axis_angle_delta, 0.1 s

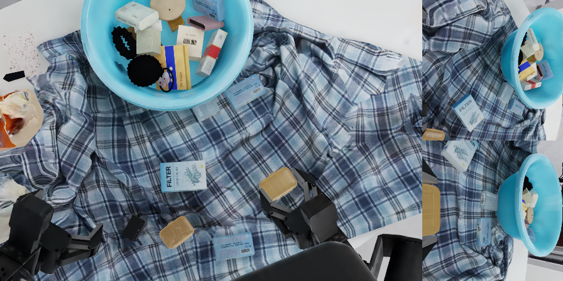R 226 -122 82, 84 19 -51, 22 -97 0, 63. L 298 225 163, 48 -53 -70, -74 -67 0, 106. Camera 153 36 1093, 19 -7 -98, -33 -94 0

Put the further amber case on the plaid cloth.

right position: -3.6 -0.2 -0.8; rotation: -0.27 0.35 0.90 1.8; gripper: 2.2
left position: 0.0 0.0 0.0; rotation: 0.74 -0.58 -0.33 0.1; gripper: 10.7
